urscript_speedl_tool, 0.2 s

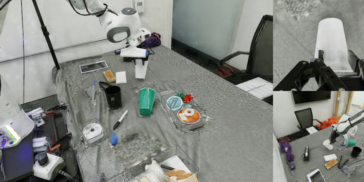R -15 507 1005, 10 94 33, -97 1 26, 44. Camera 628, -4 58 81, 100 6 0

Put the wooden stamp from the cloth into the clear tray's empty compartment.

speedl(in_tool([-0.045, 0.045, -0.110, -0.02, -0.01, 0.02]), a=5)
rq_move(120)
